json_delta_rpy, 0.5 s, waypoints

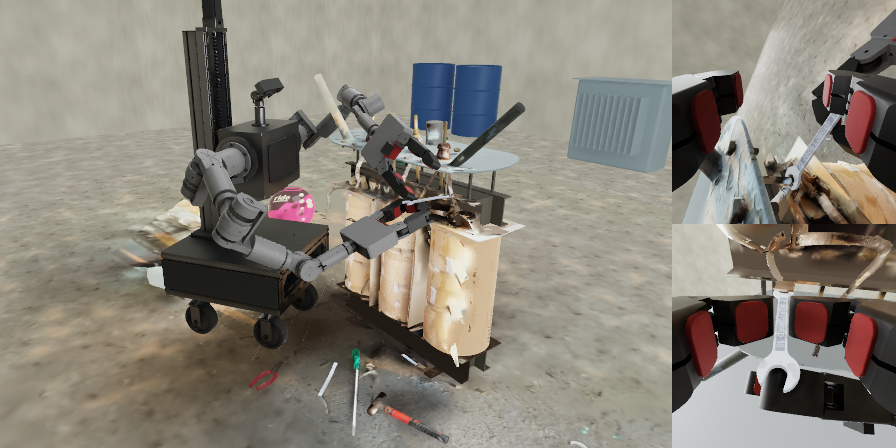R 677 -157 694, 63 70 33, -74 67 -2, 2. L 665 -204 784, 67 -66 -35, -53 -9 -84, 106. Camera 945 -1737 1199, -32 88 -34, 94 34 0

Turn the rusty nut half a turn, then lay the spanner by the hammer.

{"right": {"position": {"x": -8.3, "y": 8.0, "z": -0.8}, "rotation": {"roll": 0.4, "pitch": 0.5, "yaw": -7.4}, "grip": 0.00}, "left": {"position": {"x": -15.2, "y": 11.3, "z": 0.7}, "rotation": {"roll": 3.2, "pitch": 0.1, "yaw": -1.0}}}
